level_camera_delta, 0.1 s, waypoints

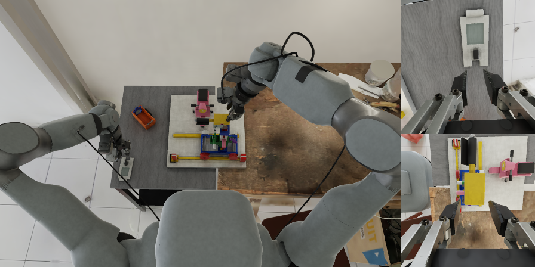R 84 910 474, -23 97 4, 4 -3 100, 45. L -326 1160 420, 1 100 -2, -100 1 9, 23. Camera 1229, -1 91 40, 100 1 0

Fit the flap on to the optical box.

R500500500499500501501 L495499499500501501499
